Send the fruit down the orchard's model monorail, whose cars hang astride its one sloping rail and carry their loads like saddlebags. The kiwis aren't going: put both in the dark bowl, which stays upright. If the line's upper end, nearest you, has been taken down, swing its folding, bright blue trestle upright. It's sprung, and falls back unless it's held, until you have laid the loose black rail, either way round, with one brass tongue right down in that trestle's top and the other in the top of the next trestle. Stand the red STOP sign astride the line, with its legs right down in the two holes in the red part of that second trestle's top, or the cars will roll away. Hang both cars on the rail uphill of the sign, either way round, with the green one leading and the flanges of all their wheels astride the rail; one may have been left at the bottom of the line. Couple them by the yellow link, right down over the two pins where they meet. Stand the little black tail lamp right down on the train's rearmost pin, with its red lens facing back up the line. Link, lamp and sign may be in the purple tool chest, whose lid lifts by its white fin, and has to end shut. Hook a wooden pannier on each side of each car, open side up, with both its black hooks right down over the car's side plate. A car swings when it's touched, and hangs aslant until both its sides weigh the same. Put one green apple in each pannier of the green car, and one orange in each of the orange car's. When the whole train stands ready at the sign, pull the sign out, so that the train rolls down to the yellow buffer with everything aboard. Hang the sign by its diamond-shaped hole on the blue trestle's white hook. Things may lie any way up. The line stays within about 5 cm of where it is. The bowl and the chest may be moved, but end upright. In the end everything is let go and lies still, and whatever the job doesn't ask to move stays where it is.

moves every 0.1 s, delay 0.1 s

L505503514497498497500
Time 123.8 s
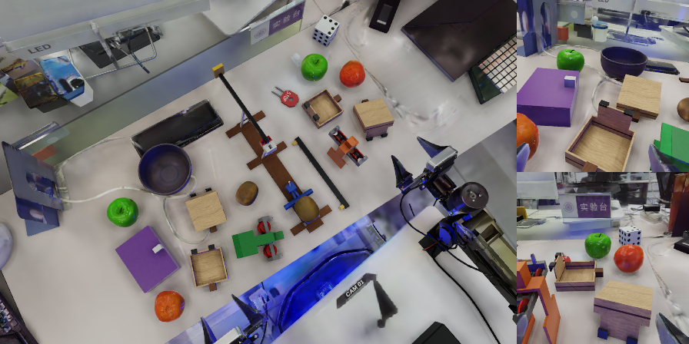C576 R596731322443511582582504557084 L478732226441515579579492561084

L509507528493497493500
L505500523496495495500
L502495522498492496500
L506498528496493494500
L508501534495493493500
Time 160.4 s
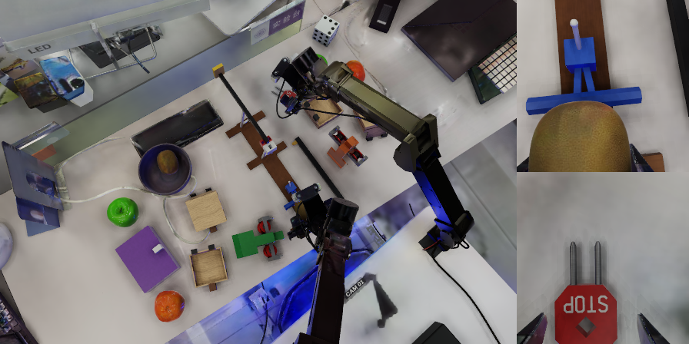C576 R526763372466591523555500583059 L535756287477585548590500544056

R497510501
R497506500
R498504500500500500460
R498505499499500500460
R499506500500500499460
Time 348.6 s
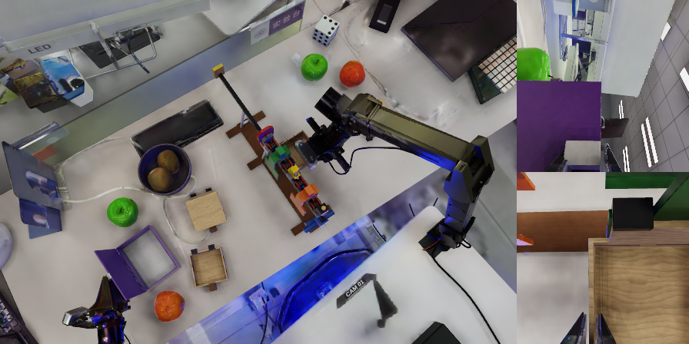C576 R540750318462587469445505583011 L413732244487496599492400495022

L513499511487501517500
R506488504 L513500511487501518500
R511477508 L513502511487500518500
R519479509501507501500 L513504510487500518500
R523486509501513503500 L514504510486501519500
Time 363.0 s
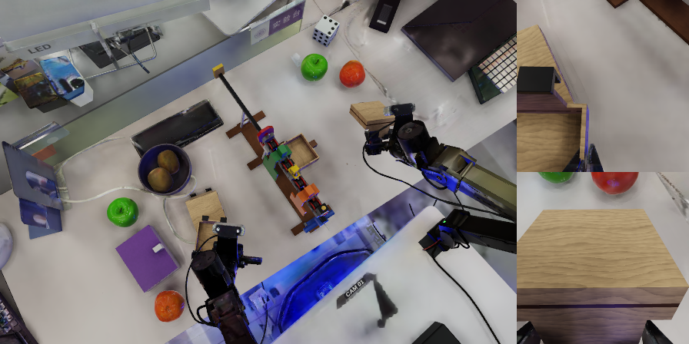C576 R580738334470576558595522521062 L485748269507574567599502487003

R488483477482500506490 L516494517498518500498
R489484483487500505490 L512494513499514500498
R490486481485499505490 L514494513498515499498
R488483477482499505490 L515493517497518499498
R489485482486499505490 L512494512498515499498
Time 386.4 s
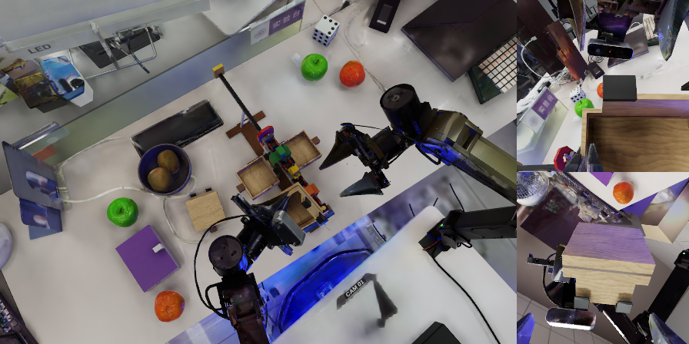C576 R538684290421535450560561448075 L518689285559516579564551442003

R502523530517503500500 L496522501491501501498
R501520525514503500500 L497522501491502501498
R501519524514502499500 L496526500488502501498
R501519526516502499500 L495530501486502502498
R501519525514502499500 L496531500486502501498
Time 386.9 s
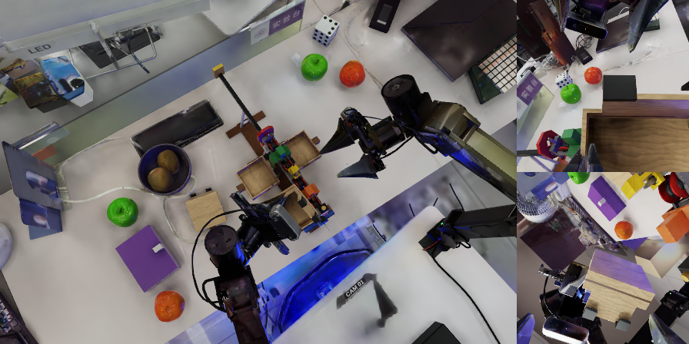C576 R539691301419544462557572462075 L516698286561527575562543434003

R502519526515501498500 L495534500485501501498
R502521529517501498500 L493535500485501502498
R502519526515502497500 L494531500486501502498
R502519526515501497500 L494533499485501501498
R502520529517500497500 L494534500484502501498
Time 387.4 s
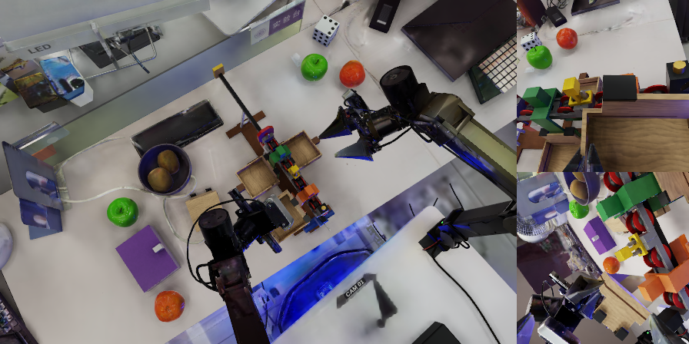C576 R540698312419553474558579478075 L514714287561545565559528425003

R502519527515500497500 L494532499486502501498
R502517527516500497500 L495533498485502501498
R502518530517500496500 L494534499484502501498
R502517528515500496500 L495531498486501501498
R502518528516499495500 L497532498485501501498
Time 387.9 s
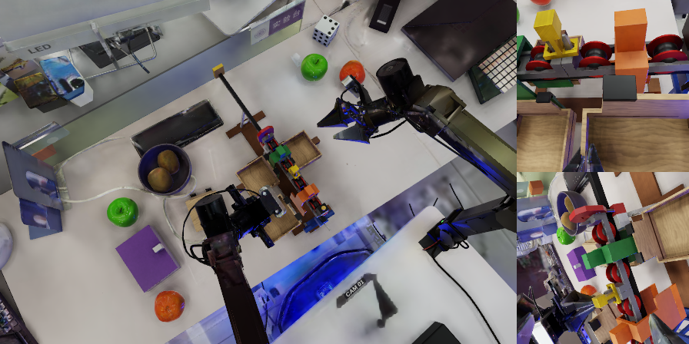C576 R541706324422561487562579498075 L511729287561561551557511418003

R502519530517499494500 L497533500484502501498
R502517527515499495500 L498530499486501501498
R503518529515498494505 L508522502490501500498
R503519533518498492505 L516513508494501500498
R503517527514499493500 L514508507496501499498
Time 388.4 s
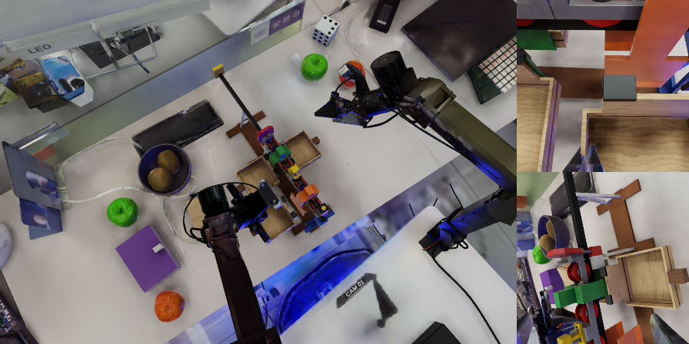C576 R542713336427568500567572517078 L510742289560571538555498417003

R503517527514498493500 L506504503497499499498
R503518532516497492500
R503516526513498492500
R504516527513497491500
R504518531515496490500
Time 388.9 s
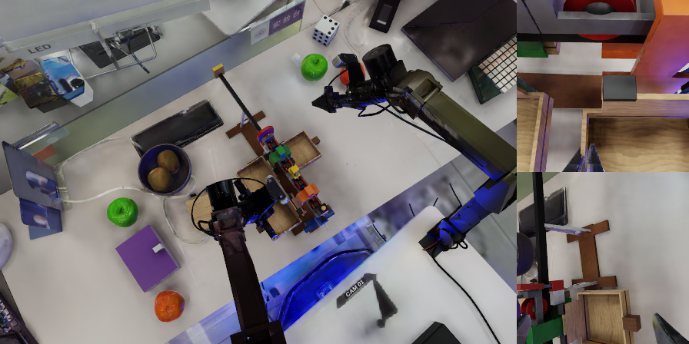C576 R542720348434574512573559535080 L513744290560572536555496416003

R505518525512498491500
R505517526512497490500
R504517531514496489500
R505516525511497490500
R505518526511497489500
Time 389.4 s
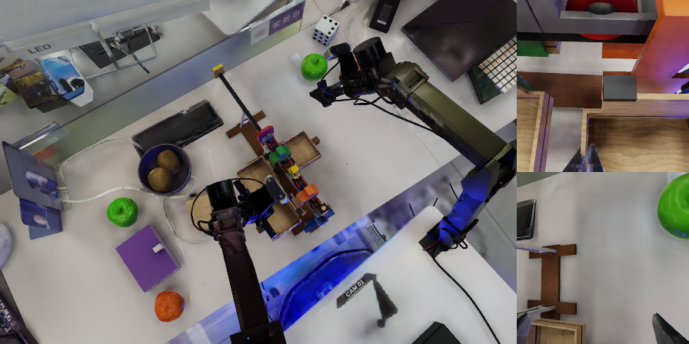C576 R544728359444580522577540549080 L513744290560572535555495417003

R504517531513495488500
R505517525510497489500
R507517526509496488505
R505516530511495487500
R507516524508496488500
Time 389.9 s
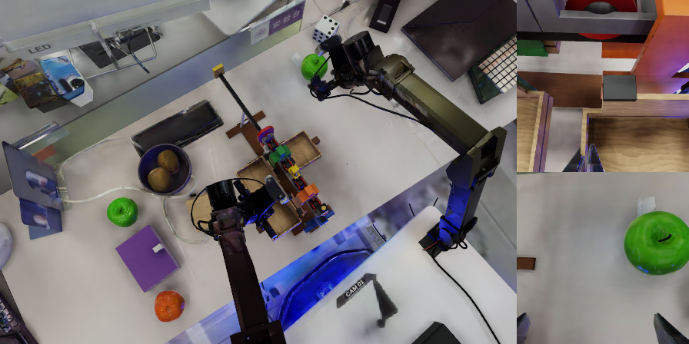C576 R544734371454583532577519561082 L513744290560572535555495417003

R507516520507497488500
R506513519507497489500
R506515519506497489500
R506513516504498490500
R506509510503499493500
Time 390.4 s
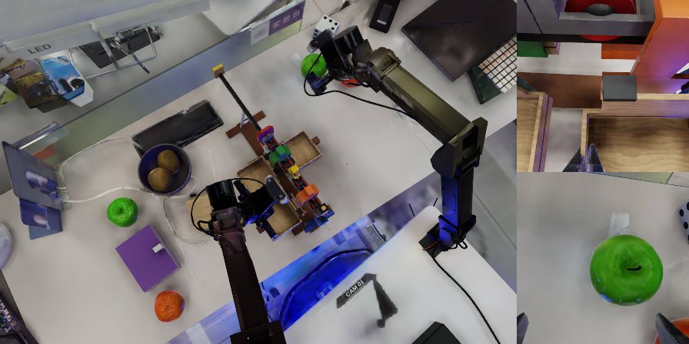C576 R545740381465585539574500567083 L513744290560572535555495417003

R506507508502499494500
R505507509502499495500
R506509509502500494500
R506508508502500494500
R505507507502500495500
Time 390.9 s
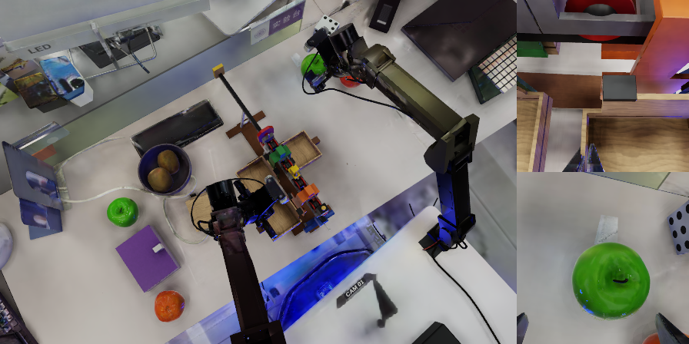C576 R546743385469586541572492569083 L513744290560572535555495417003

R505507507501500495500
R505507507501500495500
R505506504500501496500
R505504502
R505503501
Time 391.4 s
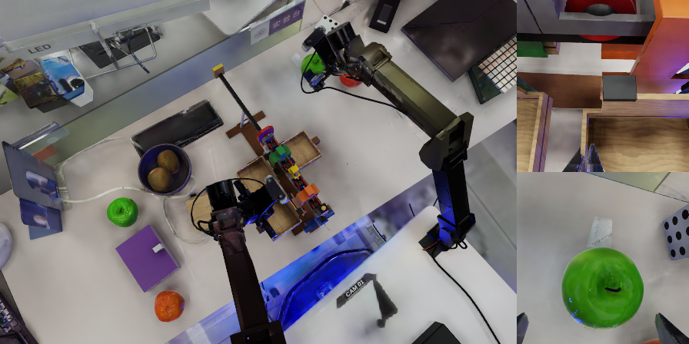C576 R546744387472586542570489570083 L513744290560572535555495417003

R505503501
R505504501
R504504501
R504504501
R504503501
R504503501
R504503500
R505504500
R505504500
R504503501
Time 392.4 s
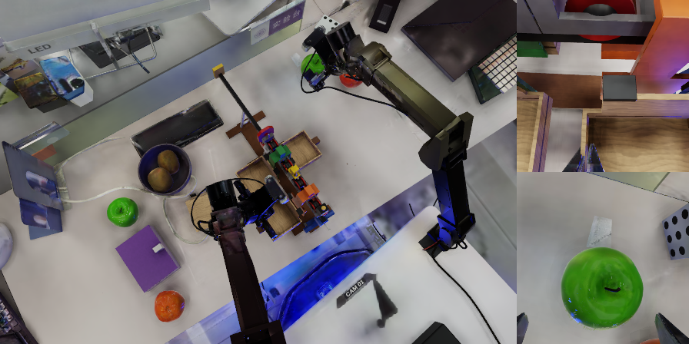C576 R546744387472586542570489570083 L513744290560572535555495417003

R504502501
R504502501
R504502501
R504502501
R504502501
R504502501
R504502501
R503502501
R503502501
R501502500
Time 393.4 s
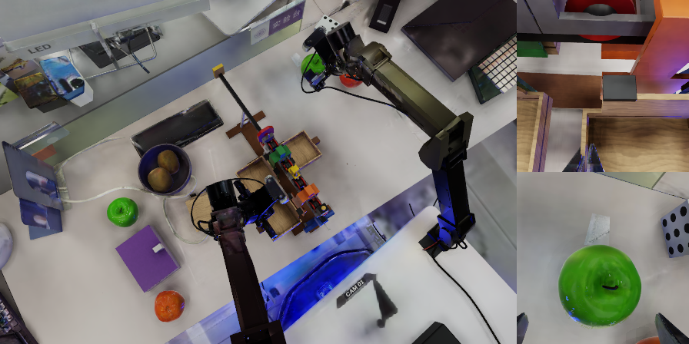C576 R546744387473587542570488570083 L513744290560572535555495417003

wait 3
L501500501
L503500503501500500498
L505500504
L506501506
L506501504
L505501504
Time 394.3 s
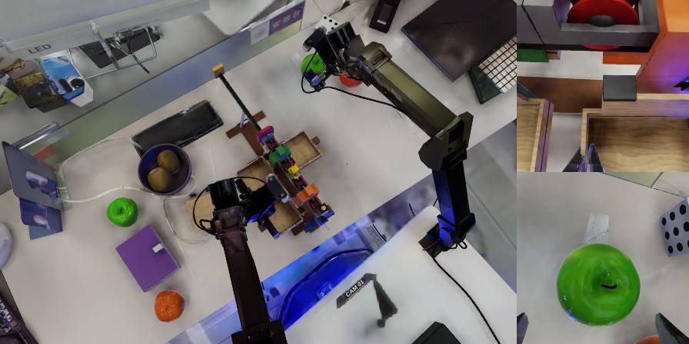C576 R547745387474587542571488570083 L515744291560571536555495417003

L505500505
L504500505
L502504503
L500507502
L499507501
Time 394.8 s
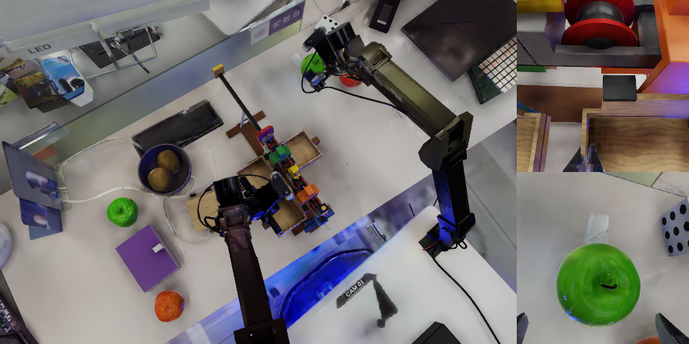C576 R547745387474587542571488570083 L517744293561571536555495417003

L499507500
L499508500
L500507500
L499507501
L499508501
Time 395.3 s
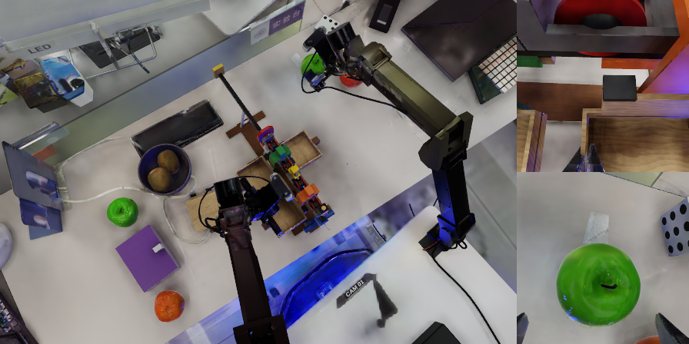C576 R547745387474587542571488570083 L517747293561571536555495417003

L499507500
L499504500
L499502500
hold
hold
hold
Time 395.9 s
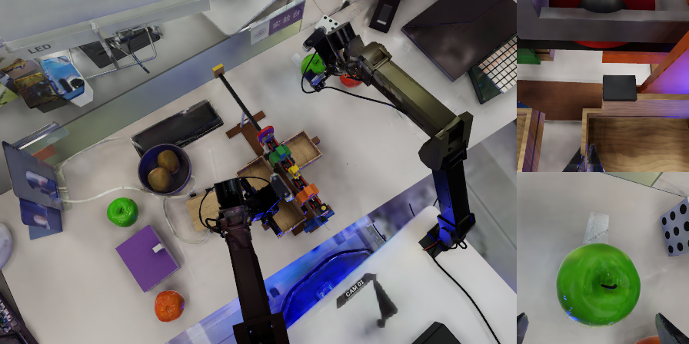C576 R547745387474587542571488570083 L517748293561571536555495417003

hold
hold
hold
hold
hold
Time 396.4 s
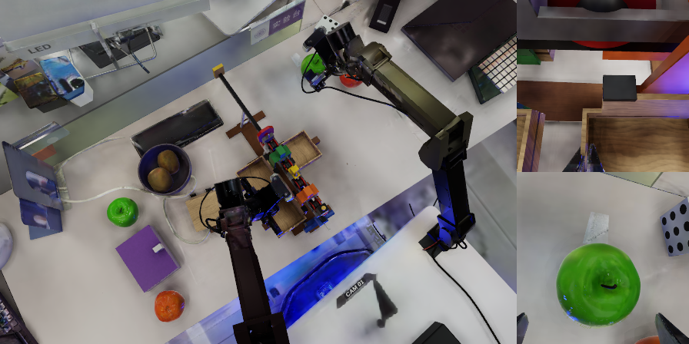C576 R547745387474587542571488570083 L517748293561571536555495417003

R498509505 L499501500500500501515
R496518510 L499501500500500501515
R494523513 L500500500500500500511
R494522514
R495516513 L492490495
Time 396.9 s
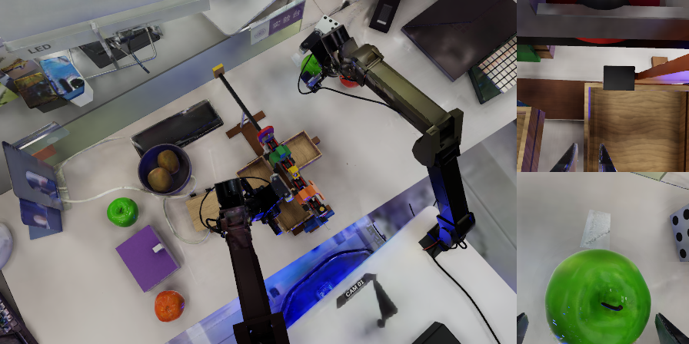C576 R545753390475587541571488570083 L517749293560571536555495417016

R496513511 L485481490
R496509509 L477477487500494500500
R497507508 L476478486500488501500
R498503505 L478486486498482501500
R500499503 L477492489498479501500
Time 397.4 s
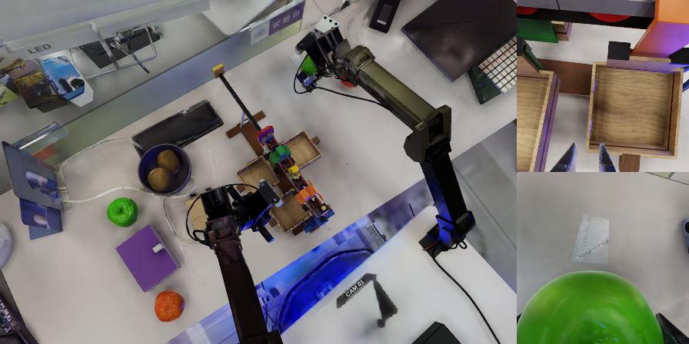C576 R544760393475587542571488569084 L509742287555573541563495423016

R500497502501499501460 L477495491498478501500
R500497502501499501460 L477495492498478502500
R501497501501499500460 L477496492498478502506
R501497500500500500460 L477498492498478501506
R501497500500500500460 L476501492498477501508
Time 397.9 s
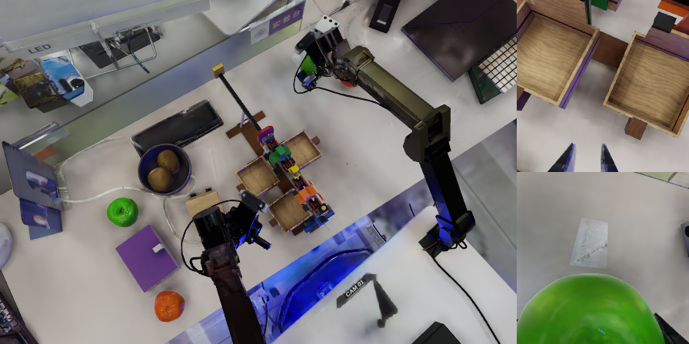C576 R543760394474587542571487569078 L499741281537577552585494448020

R501497500 L477502492498477502505
R501497500 L476504492499477502506
R501497500 L476505492499477502500
R501497500 L475508492499477502507
R501497500 L475509492499477502505
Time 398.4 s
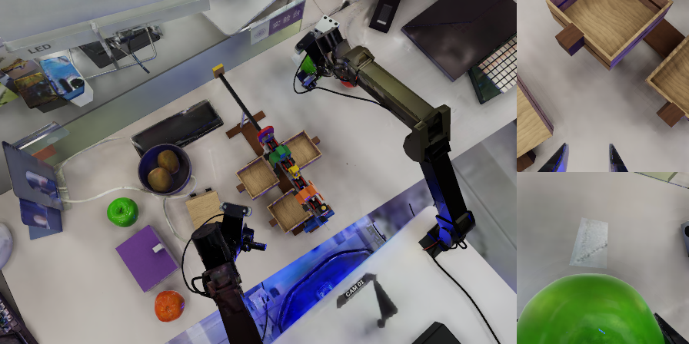C576 R543760394474587542571487570078 L489744276515580558598495481030

R501497500 L475512492499477502507
R501497500 L476512492499478503505
R501497500 L483507496500485502500
R501497501 L484505497500487502500
R501497501 L485505497501488502500
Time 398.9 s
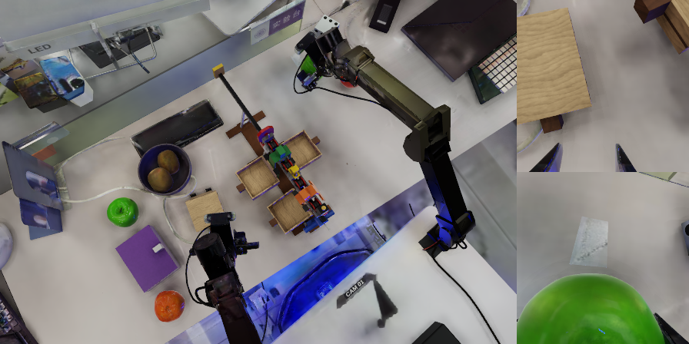C576 R543760394474587542571487570078 L481751271496583556599498511037

R501497500 L485506496500488502500
R500497500 L488504498500490501500
R500497500 L489502499501491501500
R500497500 L491504498500492501500
R500497500 L491504498500493502500
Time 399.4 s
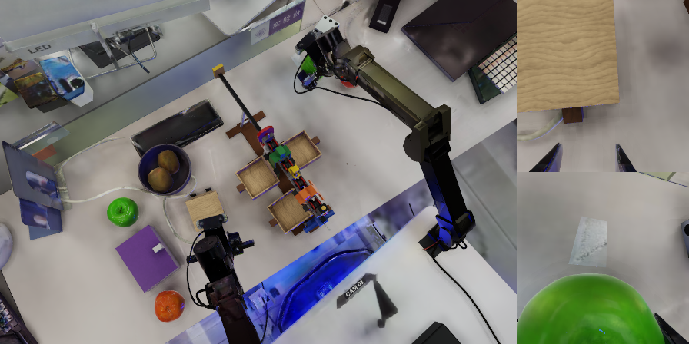C576 R543760394474587542571487569078 L476753269487584553597499525037

R500498500 L491504499500493502500
R500498500 L491504499500493501500
R500498500 L493503500500495501500
R500497500 L495501501
R500498500 L496500502
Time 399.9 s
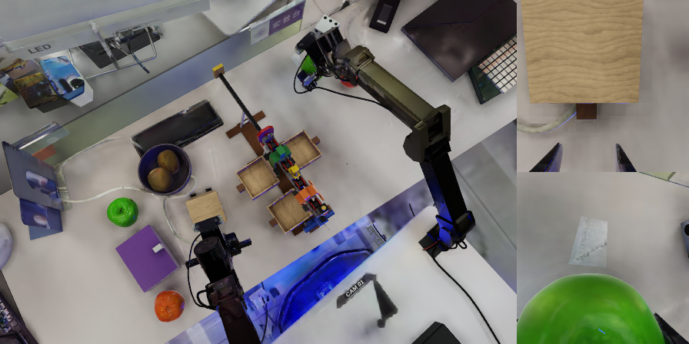C576 R543760394474587542571487569078 L474755268482584551594501533037

R500498500 L497500502
R500498500 L497500502
R500498500 L497500502
R500498500 L497500502
R500498500 L497500502
R500498500 L498499501
R500498500 L498499501
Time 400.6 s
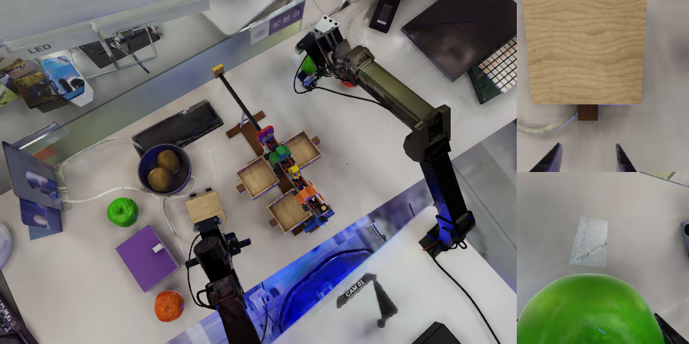C576 R544760394474587542571487569078 L474755268481584551594501534037

R500498500 L498499501
R500498500 L498499501
R500498500 L498499501
R500498500 L498499501
R500498500
R500498500
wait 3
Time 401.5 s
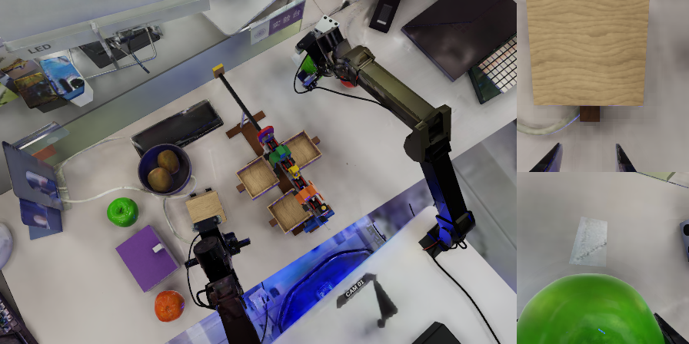C576 R544760394474587542571487569078 L473755268480584551594501534037

R500485500 L498509506
R500470500 L496518512
R498465490500496502490 L496518513
R498470478499493502490 L497513511
R496480478499492502490 L498508509
R493485474499490503490 L499507506
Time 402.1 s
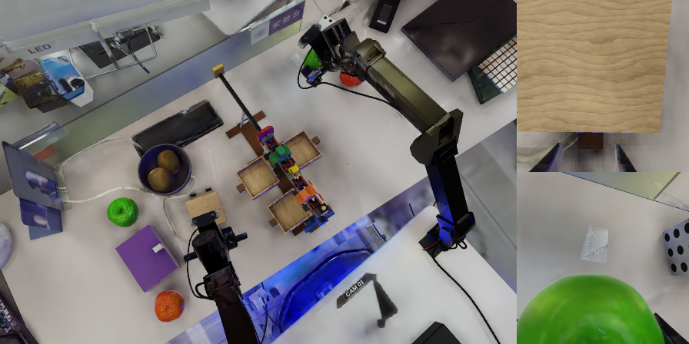C576 R544746391471586542568488572078 L471762272480584551594501535037

R491489467499487504490 L499505505
R489488463500485506490 L499505505
R490489477501490505490 L500504503
R490491477501490505490 L501502501
R490493470500488505490
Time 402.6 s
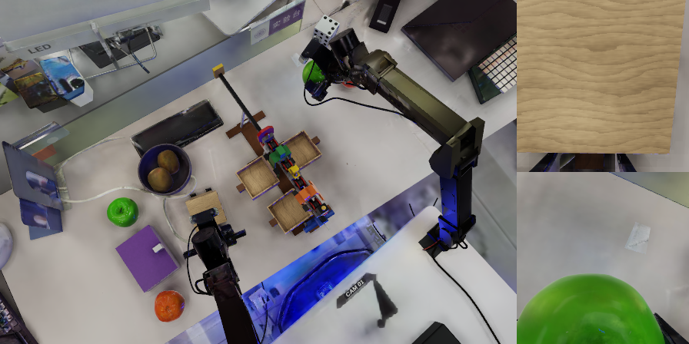C576 R541741377460585535556492583078 L470765274480584551594501535037

R489490463499485506490
R486490462500484507490
R487494461500485507490
R488495462500485506490
R488496462500485506490 L500500500501500500463
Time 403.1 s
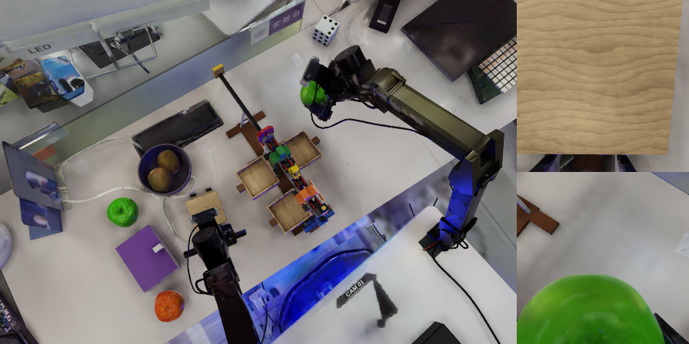C576 R538738360447581525538496592078 L470765274480584551594501534037

R488498461500484507490 L500500500501500500463
R489500461500485507490 L500499500500500500477
R488501462500485506490 L501499500500500500483
R489500466500486506490 L501499500500500500483
R490501471499488505490 L500499500500500500483
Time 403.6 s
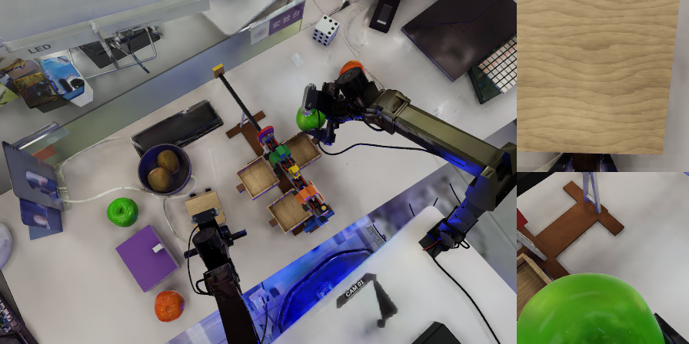C576 R535737342437577512518499598078 L471765274480583551594501534018

R492501476499490505490
R493501484500493504490
R494501486500494503490
R494500487499494503490
R495500487499494503490
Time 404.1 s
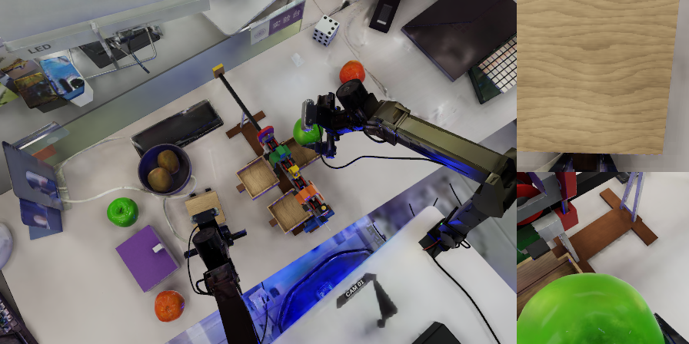C576 R533737334433574505506499600078 L471765274480583551594501534018

R495500488499495502490
R495501489499496502490
R495501489499495502490
R496501490499495502490
R496500491499496502490
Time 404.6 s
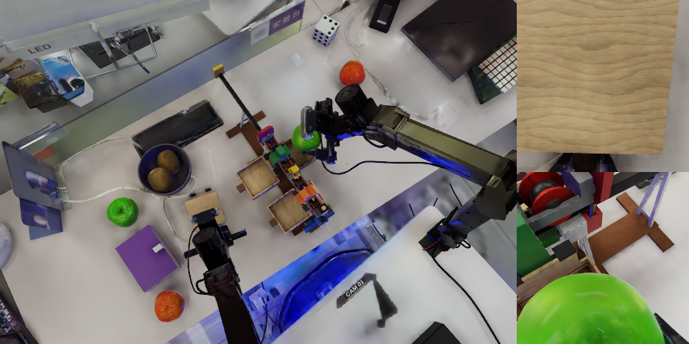C576 R532738330431573501501500600078 L471765274480583551594501534018

R496500493499497502490
R497500496
R497501497
R497500497
R497500497
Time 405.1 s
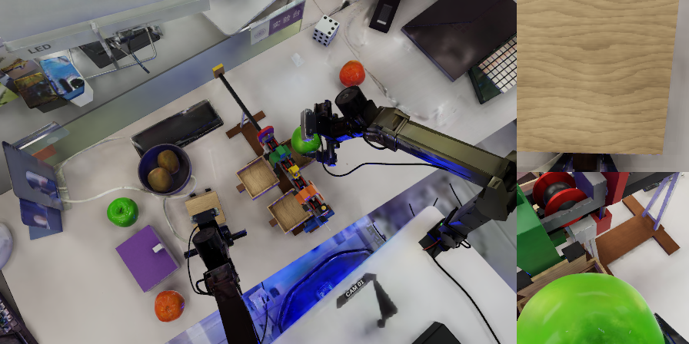C576 R532738328431572500499499600078 L471765274480584551594501534018

R497500497
R497500497
R497500497
R498501498
hold
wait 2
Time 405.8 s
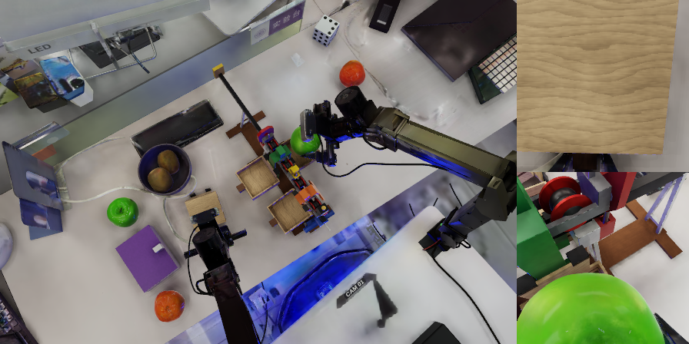C576 R531737328430571499498500600078 L471765274480584551594501534018

hold
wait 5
R499501499
R498503498
R497504497
R497504497
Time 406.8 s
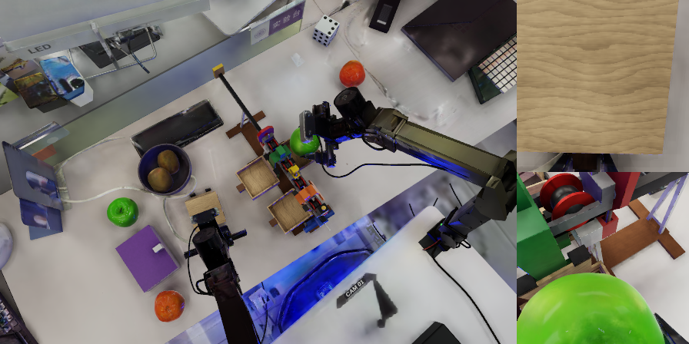C576 R531738327430571498497500600078 L471765274480584551594501534018

R497503498
R497504498
R498506499
R499508501
R500506502
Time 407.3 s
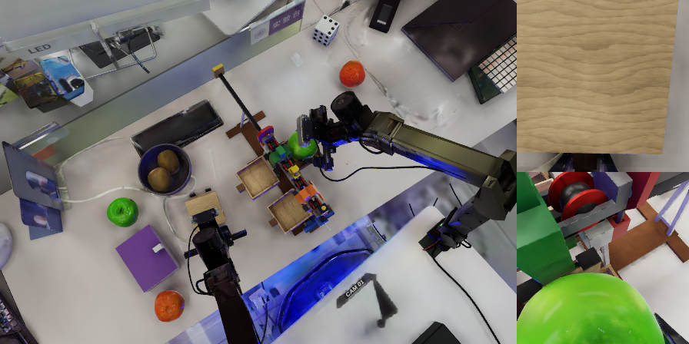C576 R529740325429571497496500600078 L471765274480584551594501534018

R500506502
R500507502
R500507502
R500507501
R500507501
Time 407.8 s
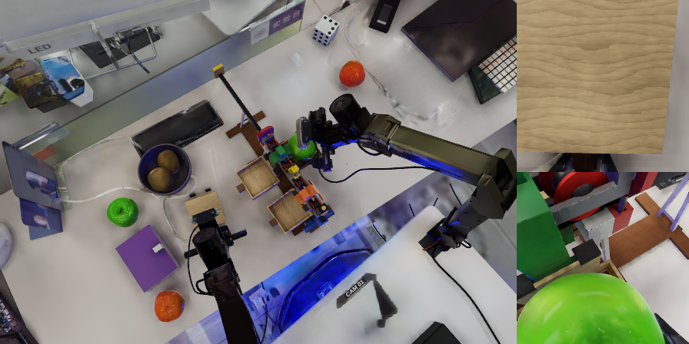C576 R529743325429571497496500600078 L471765274480584551594501534018

R500506502
R500503502
R500501502
R500501502
R500501502
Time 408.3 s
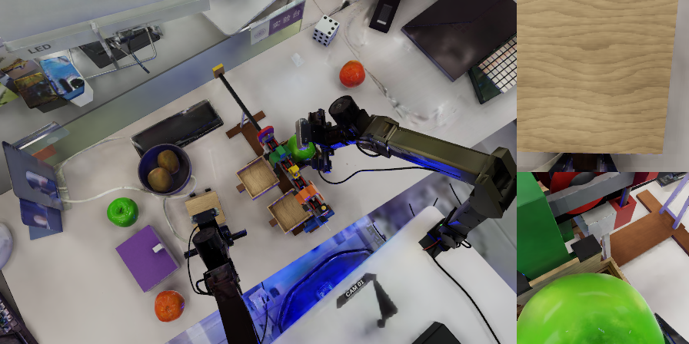C576 R529745325429571497496500600078 L471765274480584551594501534018

R501501502
R501500502
R501500502
R501500502
R501500502
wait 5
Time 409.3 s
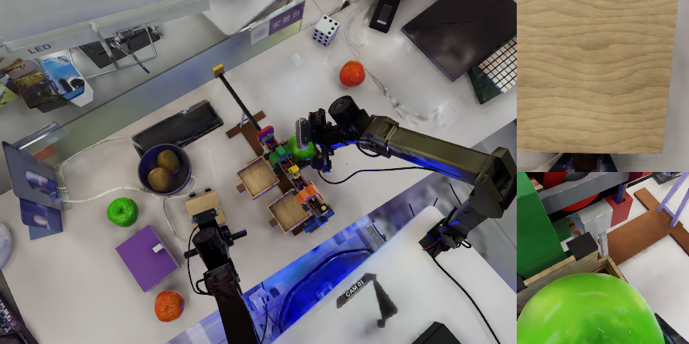C576 R529745326430571498497500600078 L471765274480583551594501534018

R500500500500500500514 L501485500
R500500500500500500507 L502470500501500499490
R500500500500500500506 L501476499
L510481496504502496490
L519479494507504493490
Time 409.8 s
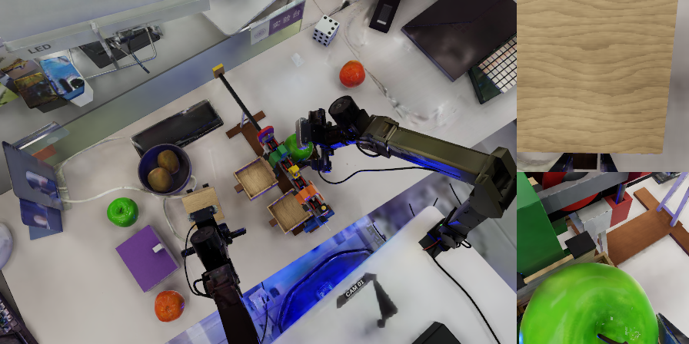C576 R530745326430571498498500600083 L471756274480582554594501534018

L519475496509504492490
R509491500 L522474496512505491490
R518482500 L527474493514506489490
R524475499 L531468495517507488490
R525476497498498501500 L530466497519507488490
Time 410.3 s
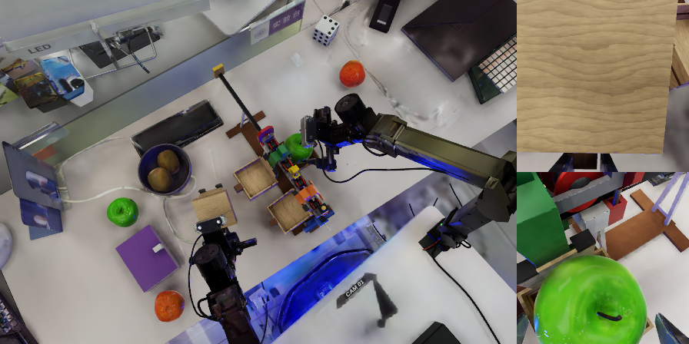C576 R533741326430571500499499600083 L481742272494572569595484526018

R519472483493496505500 L531467497518507488490
R513467471489495509500 L531467496518507488490
R505464462485494513500 L531466496519508488490
R502464460483495514500 L531466496519508488490
R500464460483495515500 L531465496519508488490
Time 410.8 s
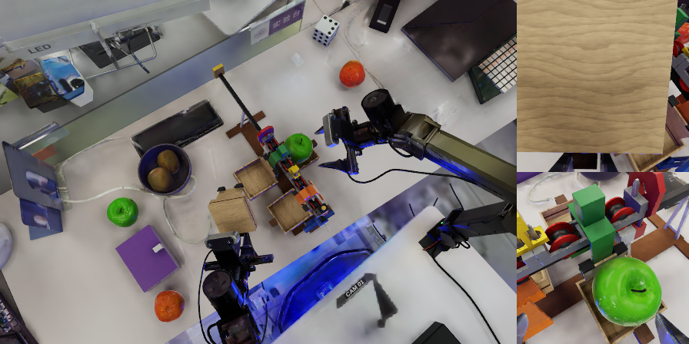C576 R540725317422561489494511599083 L494727269511549587592462509018

R498462460484495516500 L531464496518508488490
R498462461484495516486 L531465496518508488490
R499462461483495516486 L531465495518508488490
R499461462483495516479 L530465495519508488490
R499460462484495515486 L530463495519508488490
